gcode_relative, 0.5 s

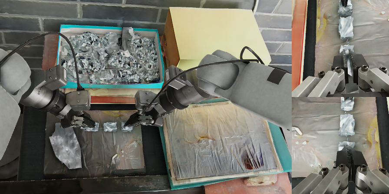R 569 83 20, 0 58 -81, 100 0 0, 4. L 572 178 19, 1 -58 -81, -100 -1 0, 5. Camera 150 205 866, 50 -18 -84, -10 -98 15

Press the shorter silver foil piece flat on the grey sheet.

T1 G91 G1 X-1.4 Y35.6 Z16.2 A0.0 B-0.1 C0.1 S3.0
T2 G91 G1 X-1.8 Y22.5 Z32.1 A-0.2 B0.2 C-0.1 S39.5
